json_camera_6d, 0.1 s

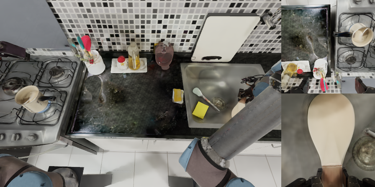R 676 44 953, 1 49 87, -92 -33 20, 39. L -400 -115 459, 3 3 100, -100 -4 3, 88. Camera 944, -1 -48 -88
{"right": {"position": [0.676, 0.044, 0.953], "rotation": [-0.386, 0.808, -0.446, -0.922, -0.333, 0.196], "gripper": 0.039}, "left": {"position": [-0.400, -0.115, 0.459], "rotation": [-0.045, 0.999, -0.031, -0.999, -0.044, 0.032], "gripper": 0.088}}

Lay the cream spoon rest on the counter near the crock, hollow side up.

{"right": {"position": [0.609, 0.002, 0.887], "rotation": [-0.136, 0.866, -0.482, -0.991, -0.113, 0.076], "gripper": 0.000}, "left": {"position": [-0.400, -0.115, 0.459], "rotation": [-0.045, 0.999, -0.031, -0.999, -0.044, 0.032], "gripper": 0.088}}
